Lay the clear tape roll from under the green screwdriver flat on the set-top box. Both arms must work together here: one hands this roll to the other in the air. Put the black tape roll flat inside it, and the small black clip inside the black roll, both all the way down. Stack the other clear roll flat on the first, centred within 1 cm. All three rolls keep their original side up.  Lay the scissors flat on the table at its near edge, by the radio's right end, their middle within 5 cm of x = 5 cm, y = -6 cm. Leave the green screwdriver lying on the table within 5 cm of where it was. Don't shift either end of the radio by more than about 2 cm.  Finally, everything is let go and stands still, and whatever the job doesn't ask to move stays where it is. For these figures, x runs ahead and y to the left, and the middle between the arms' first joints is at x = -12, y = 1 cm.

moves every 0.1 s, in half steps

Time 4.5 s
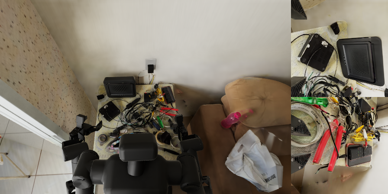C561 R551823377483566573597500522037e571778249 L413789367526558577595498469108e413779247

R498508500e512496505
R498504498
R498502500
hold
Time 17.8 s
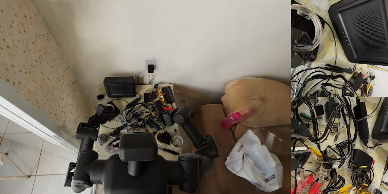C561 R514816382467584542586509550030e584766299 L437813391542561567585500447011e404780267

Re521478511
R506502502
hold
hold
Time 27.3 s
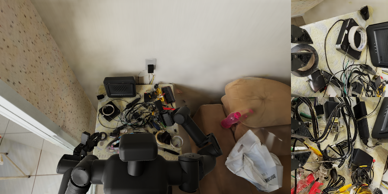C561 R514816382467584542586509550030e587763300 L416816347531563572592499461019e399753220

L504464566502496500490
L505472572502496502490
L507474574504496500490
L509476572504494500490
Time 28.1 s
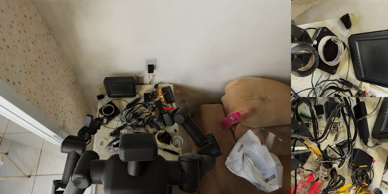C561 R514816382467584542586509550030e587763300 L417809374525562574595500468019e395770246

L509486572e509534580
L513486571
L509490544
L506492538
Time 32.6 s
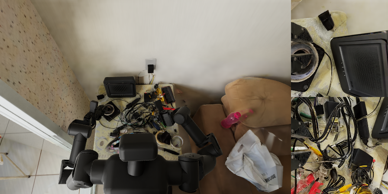C561 R514816382467584542586509550030e587763300 L420810398525562575595500469025e396776271

hold
hold
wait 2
L493486482
L488472465
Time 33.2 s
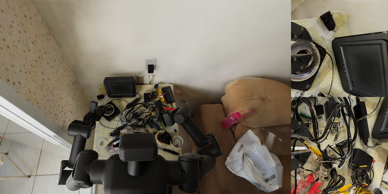C561 R514816382467584542586509550030e587763300 L420810396525562574595500469026e396776269

L483462453502498500500
L481462449504496500500
L480470443504494500500
L480478441502492500500
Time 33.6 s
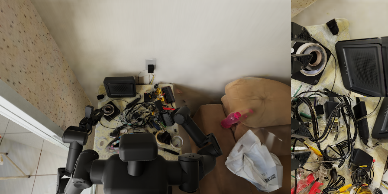C561 R514816382467584542586509550030e587763300 L416803385522561576596500472026e396775259

L480480439502492500500
L478478441504490500500
L488486465502494500500
L490488469502496500500
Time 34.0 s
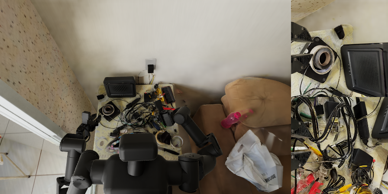C561 R514816382467584542586509550030e587763300 L412801376518560578597501477026e399774248

L488484465504494500500
L488488463502494498500
L493490478
L493490484
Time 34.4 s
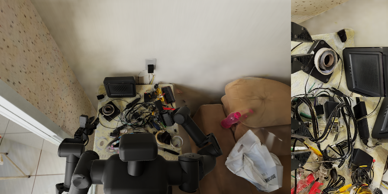C561 R514816382467584542586509550030e587763300 L410799370516560579598500480026e402772241

L495490482502498500500
L495490482
L497490486502498500500
L497490490
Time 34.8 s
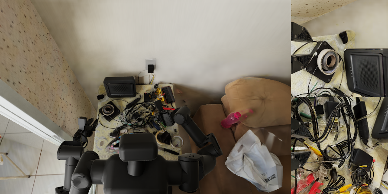C561 R514816382467584542586509550030e587763300 L408799367515560579598500481026e403770238

L499492490502498500500
L497490490e493486480
L497490490e491482481
L493492492502498502500
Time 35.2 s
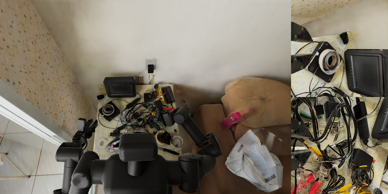C561 R514816382467584542586509550030e587763300 L408798364514559579598500482026e402769235

L500494498
L502494500
L500494502
L500494502
L500496502
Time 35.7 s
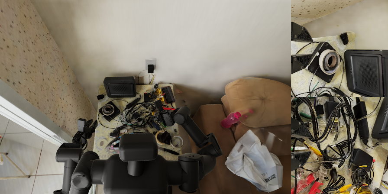C561 R514816382467584542586509550030e587763300 L408797364514559580599500483026e403768234

L500496502
hold
hold
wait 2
R500504500500498500487
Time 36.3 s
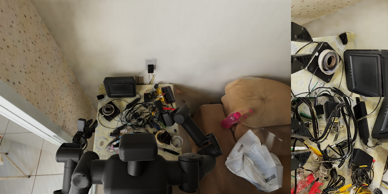C561 R514816382467584542586509550028e587763300 L408797364514559580599500483026e403768234

R502510502500498500487
R504512502500500498490
R502512500
R500512500e512488503
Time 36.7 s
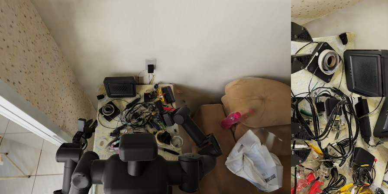C561 R515818382467584542586508550017e588763300 L408797364514559580599500483026e403768234

R500512500e514486503
R504514500
R500514500
R500512498498498500500
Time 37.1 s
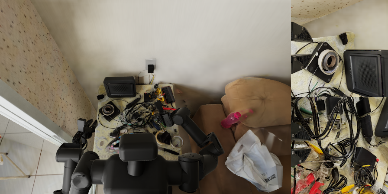C561 R515820383467584542586508551017e589761301 L408797364514559580599500483026e403768234

R500514498
R502514500
R500512498
R500512498
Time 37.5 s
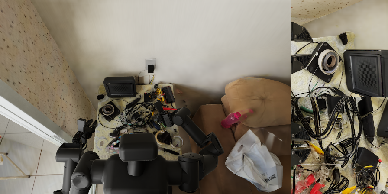C561 R515822383467585542585508551017e589761301 L408797364514559580599500483026e403768234

R500514496
R500514496
R500512496
R500510496
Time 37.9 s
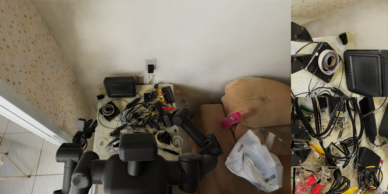C561 R515824383467585542585508551017e589762300 L408797364514559580599500483026e403768234

R500510496
R500512496
R500512498
R500500500
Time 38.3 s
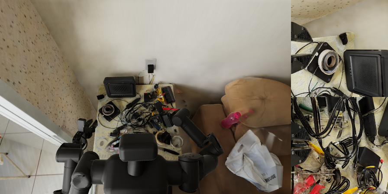C561 R515825383466584542585509551017e589762300 L408797364514559580599500483026e403768234

R500500500500500500500
hold
hold
hold
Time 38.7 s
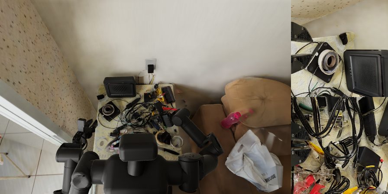C561 R515825384466584542586509551017e589762300 L408797364514559580599500483026e403768234

hold
R500502498500500500483
R500502498500500500483
R500502498500500500490
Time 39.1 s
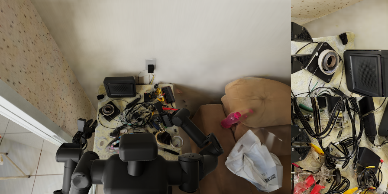C561 R515825383466584542585509551008e589762300 L408797364514559580599500483026e403768234

R500502500500500500493
R500502500500500500493
R502500500500500500493
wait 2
R502476498
R502450496
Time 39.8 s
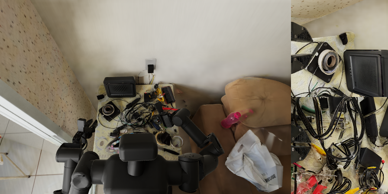C561 R515823382467585541585509551008e590761300 L408797364514559580599500483026e403768234

R507438487502496500493
R511436479504492500493
R519456461504488498493
R521472447506486496493
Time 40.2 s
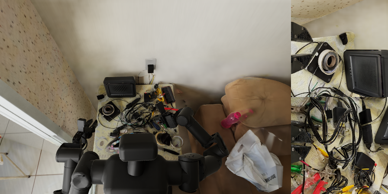C561 R518813375465585541582506557008e595757298 L408797364514559580599500483026e403768234

R522486436504484496493
R520488435502482498493
R522488438504484496493e552454461
R520488437506482496493
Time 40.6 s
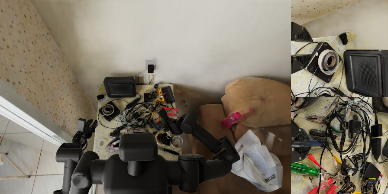C561 R522811362462584538574503567008e605750290 L408797364514559580599500483026e403768234

R513492431504480496493
R509494429504480496493
R502494432506478496493
R497496430506476496493
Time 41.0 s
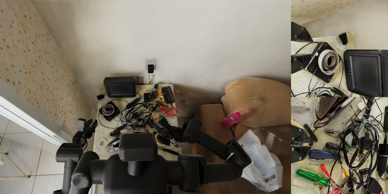C561 R524810349460584535563498577008e613740282 L408797364514559580599500483026e403768234

R491498428506474496493
R487504427506474496493
R479506427506474496493e511476479
R475506425504472496493
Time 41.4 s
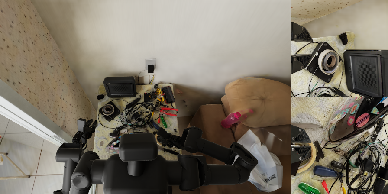C561 R521810335457584532547491588008e616733277 L408797364514559580599500483026e403768234

R467506428504472498493
R464508434504474498493
R456512437502476498493
R450512443502478500493
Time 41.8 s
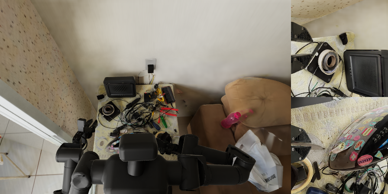C561 R514813323454585527531487594008e615737276 L408797364514559580599500483026e403768234

R441510452502480502493
R437514458502480502493
R430514467500482502493
R434514472498486502493
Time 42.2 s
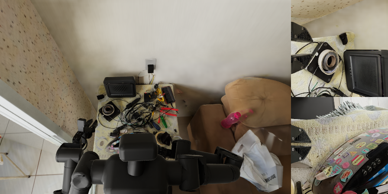C561 R503817315451585521518486597008e609749279 L408797364514559580599500483026e403768234

R455504487500492504493
R467506490500492502493
R465510492502492500493
R463508490502492500493
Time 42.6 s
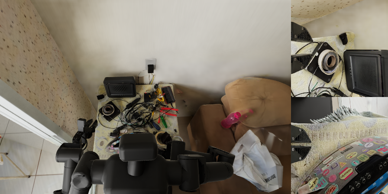C561 R495819312450584519513486598008e603755283 L408797364514559580599500483026e403768234

R476504494
R484506499
R486510501500498502493e493500520
R486510499e495496522
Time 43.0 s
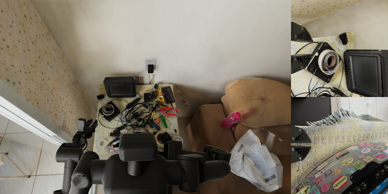C561 R492821311449584517511487598008e601758285 L408797364514559580599500483026e403768234

R494504504
R494504502
R492506503
R494508504
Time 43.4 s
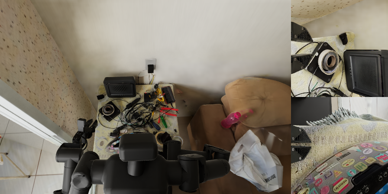C561 R491823311449584517511487598008e600758286 L408797364514559580599500483026e403768234

R494508504
R494506502
R494502502e497498514
R496498502e499496514
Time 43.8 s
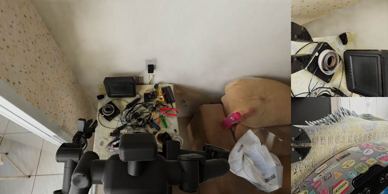C561 R491824311449584517511487598008e600758287 L408797364514559580599500483026e403768234

R498498504
hold
hold
hold
R500498502500498500519
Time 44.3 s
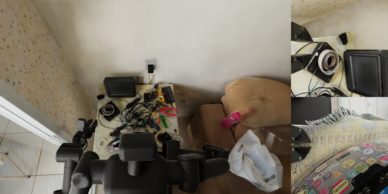C561 R491824311449584517511486598009e600757288 L408797364514559580599500483026e403768234

R500498502500498500519
R500500500500500500516
R500502498500500500506
hold
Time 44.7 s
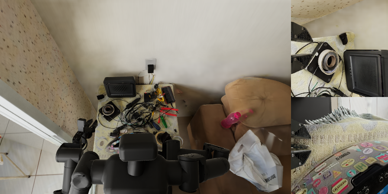C561 R491824312448584517511486598025e600757288 L408797364514559580599500483026e403768234

hold
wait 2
R504476500
R510450497
R520438507500506504500
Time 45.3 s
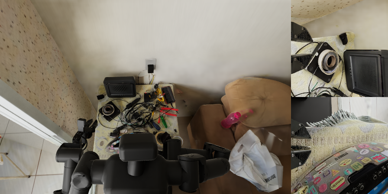C561 R492818310448584516511487599025e602755287 L408797364514559580599500483026e403768234

R531442514500510506500
R550464525499518508500
R558478530499522510500
R572492527497524508500e565386458
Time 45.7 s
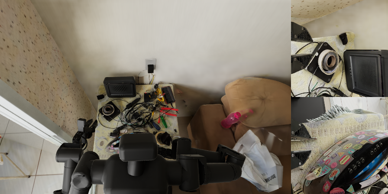C561 R501810315444580522524490597025e612742280 L408797364514559580599500483026e403768234

R572494527495524508500e554378466
R574498529494524506500
R572498529496524506500
R570500529496526506500
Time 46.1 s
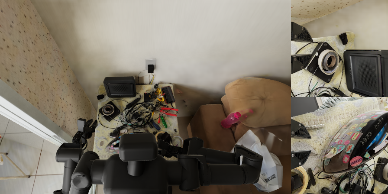C561 R514808321443576530541495591025e620719274 L408797364514559580599500483026e403768234

R570500531496528506500
R568502532496530504500
R566502532498532504500
R560502534498534504500
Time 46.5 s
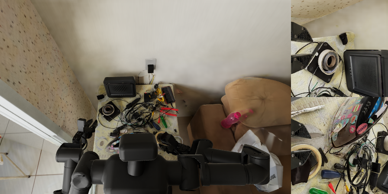C561 R525807328446574540558498582025e620706272 L408797364514559580599500483026e403768234

R560506534498536502500
R555504538500536500500
R553504539498536500500
R551500541500536502500
